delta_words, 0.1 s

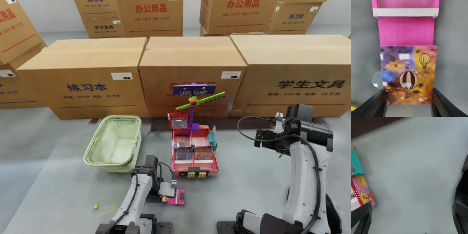R 374 526 327, 17 89 43, 93 0 -36, 97. L -97 781 213, 16 99 -2, -5 -1 -100, 52. Camera 822, -2 73 68, 100 2 0

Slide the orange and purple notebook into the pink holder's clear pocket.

R right 0 open 1 L right 4 up 1 away 1 tipright 2 close 11
